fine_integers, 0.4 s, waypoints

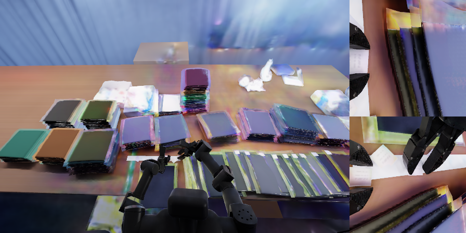R 577 43 19, 6 61 -79, 99 -10 0, 36. L 568 165 19, 67 -5 -74, -7 -100 0, 41. Camera -78 28 1266, 67 4 -74, 3 -100 -3
57675,4302,1902,-19437,-17530,-6617,3632,56788,16473,1900,29055,-1010,11118,4119

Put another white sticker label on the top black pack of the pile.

57900,-4671,8542,-22359,-14709,-7650,2054,56120,7890,9884,28161,-3808,10861,1998
